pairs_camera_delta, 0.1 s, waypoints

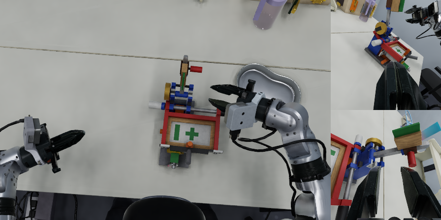R 105 -34 778, -83 -30 48, 8 -90 -43, 26. L -190 54 803, 91 -40 14, 37 60 -71, 0. Camera 925, 0 -29 -96

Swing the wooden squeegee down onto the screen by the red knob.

R: position x=+1 y=-30 z=-4 rotation rx=-2.0 ry=-0.2 rz=+0.7 grip=+1 | L: position x=+0 y=-1 z=+0 rotation rx=-0.1 ry=+0.1 rz=+0.1
